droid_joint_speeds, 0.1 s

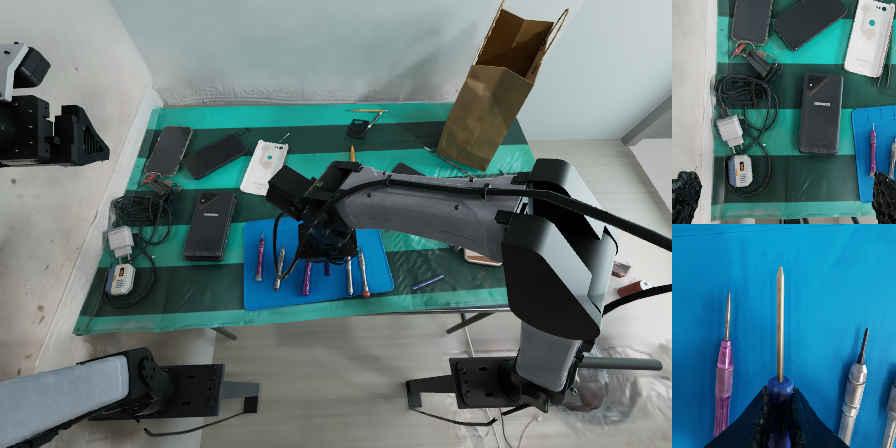R joints 56 117 87 -54 3 52, 235 19 37, 10 4 -99, 5 -100 -3, 12. L joints 13 78 98 -85 7 10, 273 352 300, 44 -2 -90, 2 -100 3, 93. Camera -5 14 609, 48 -3 -88, -3 -100 1

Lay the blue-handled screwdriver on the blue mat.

[0.02, 0.13, 0.06, -0.03, 0.02, -0.01, 1.00, 0.00, 0.00, 0.00, 0.00, 0.00, 0.00, 0.00]
